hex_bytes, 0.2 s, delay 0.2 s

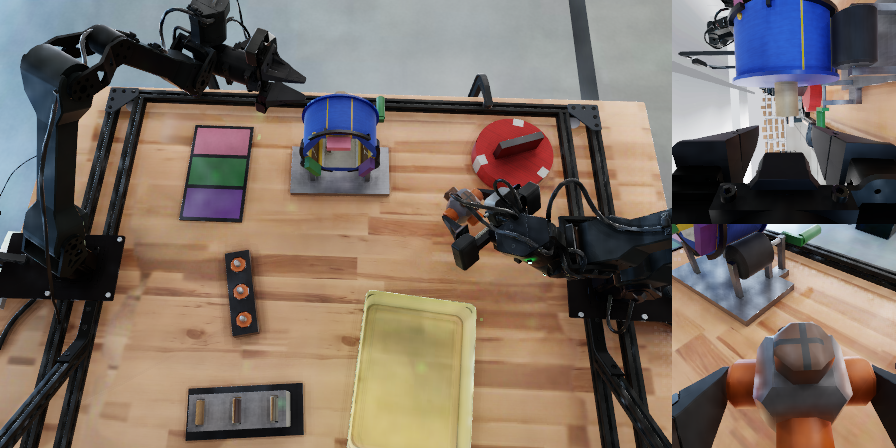R 214 780 337, -54 51 67, 78 1 62, 76. L -74 729 549, 93 7 -35, -6 100 4, 47. Camera 863, -1 93 37, 100 1 0

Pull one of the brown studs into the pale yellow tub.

8018027FB8008008008EB7FE8097EC7F37FF7EB675
